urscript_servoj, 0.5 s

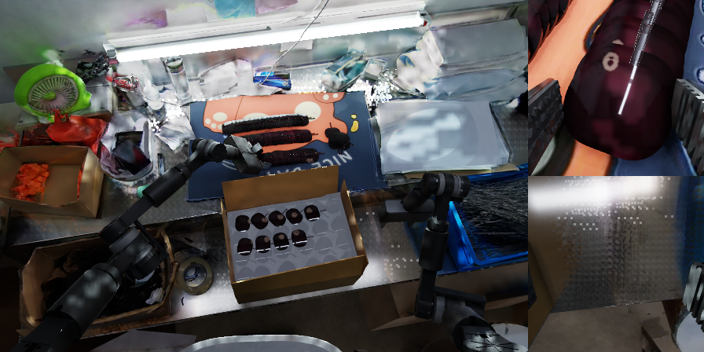R joints -70 75 101 -108 13 130 -7, 476 -436 173, 0 0 -100, -1 -100 0, 80. L joints -141 -101 144 -39 -63 45 36, 733 -13 168, 26 -66 -71, -90 -42 7, 58. Camera 53 -19 1314, 47 0 -88, -2 -100 -2
servoj([-1.2217, 1.3035, 1.7693, -1.8859, 0.2293, 2.2749, -0.1258]) # right
rq_move(0) # right
servoj([-2.4660, -1.7627, 2.5218, -0.6775, -1.1004, 0.7773, 0.6296]) # left
rq_move(71) # left

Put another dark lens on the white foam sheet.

servoj([-2.4684, -1.7424, 2.5379, -0.7286, -1.0907, 0.7934, 0.5873]) # left
rq_move(98) # left
